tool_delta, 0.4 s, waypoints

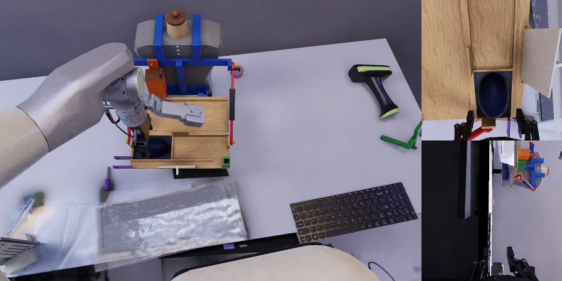R 316 831 32, -51 3 86, -4 -100 1, 27. L -163 687 294, 0 100 2, 1 2 -100, 66. Camera 848, 0 92 39, 100 0 0

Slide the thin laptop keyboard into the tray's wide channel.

R487485501496491503499 L500500500500500500501
